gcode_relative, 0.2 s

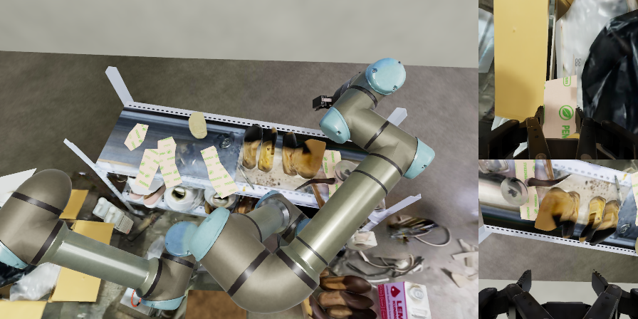R 377 -274 948, 47 0 -88, 0 100 0, 88. L 97 903 406, 1 0 -100, -4 100 0, 49. Camera -174 44 1605, 48 -2 -88, -1 -100 2

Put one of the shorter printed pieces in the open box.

T2 G91 G1 X-11.7 Y22.9 Z-48.9 A0.1 B0.0 C-1.0 S38.9
